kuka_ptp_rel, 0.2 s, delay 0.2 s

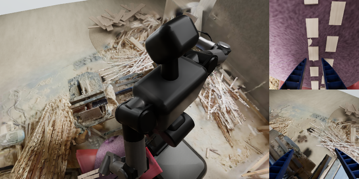R joints 14 -68 -18 -103 86 -41 55, 438 -429 234, 76 28 -58, 37 -93 4, 102. L joints 30 29 3 -75 -137 -43 52, -8 431 -181, -1 -1 -100, -92 40 1, 36. Camera -149 340 1017, 39 -35 -85, -67 -74 0

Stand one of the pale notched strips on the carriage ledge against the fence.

L: PTP_REL {A1 -1.32, A2 -0.25, A3 -0.31, A4 2.47, A5 0.49, A6 1.01, A7 0.97}
L: GRIP(34.7)
